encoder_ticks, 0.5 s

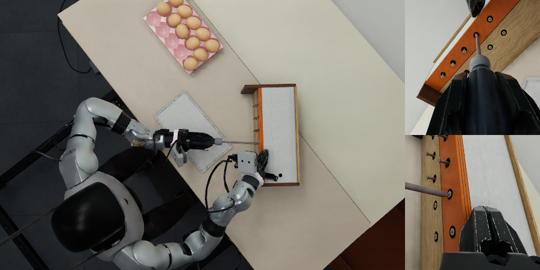R joints -46 -29 15 4 -12 37 34, 433 -114 130, 80 34 -49, 59 -56 57, 0. L joints -38 51 -67 -17 -3 11 31, 317 6 101, 80 -59 0, -38 -52 -76, 26. Camera 288 -3 1221, 2 3 -100, 83 -56 0
1520,1718,2216,2091,1912,2465,2432,0,1611,2631,1280,1855,2015,2172,2397,26

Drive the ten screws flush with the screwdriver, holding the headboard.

1534,1722,2222,2095,1918,2474,2442,0,1518,2635,1132,1821,2319,2444,2360,0
